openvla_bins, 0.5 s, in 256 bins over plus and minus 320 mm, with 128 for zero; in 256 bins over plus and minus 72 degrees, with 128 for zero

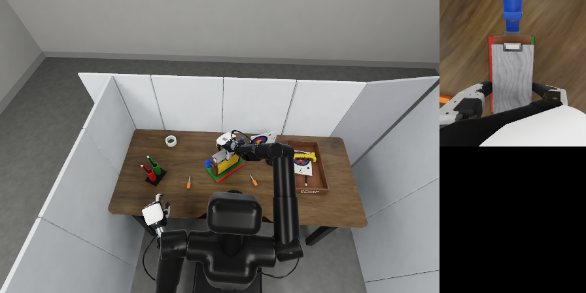R 21 42 1307, -11 63 77, -60 -66 46, 55, tips -6 102 187, -5 177 181, -14 122 115, -33 124 111, -52 127 109. L -278 269 1181, 17 -41 89, -43 -85 -31, 42, tips 10 111 183, 8 172 178, 17 124 115, 36 124 110, 55 128 108. Camera 1253, -1 -57 -82

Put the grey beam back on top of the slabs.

128 129 129 128 128 128 16 128 128 128 128 128 128 128 128 128 128 128 128 128 128 128 128 128 128 128 128 128 112 128 128 128 128 128 128 128 128 128 128 128 128 128 128 128
